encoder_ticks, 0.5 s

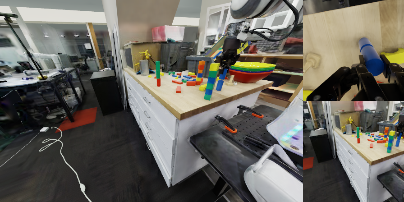R joints -10 -27 -2 -163 0 137 -4, 338 -72 115, 1 0 -100, 17 99 0, 30. Camera -9 538 250, 82 -34 -47, -41 -91 -6
1929,1746,2024,190,2051,3610,2000,30

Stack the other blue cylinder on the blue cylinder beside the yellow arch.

1929,1764,2027,188,2052,3629,2002,0
